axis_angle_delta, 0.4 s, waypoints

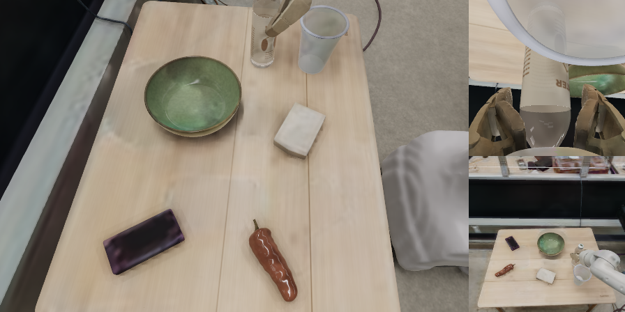R 587 -220 130, 69 16 -70, -24 97 0, 82. Camera 614 338 554, 3 -46 -89, -100 -7 0

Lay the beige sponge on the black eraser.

position: -1.4 -0.3 1.4; rotation: 0.71 0.67 -0.22 0.1; gripper: 9.5
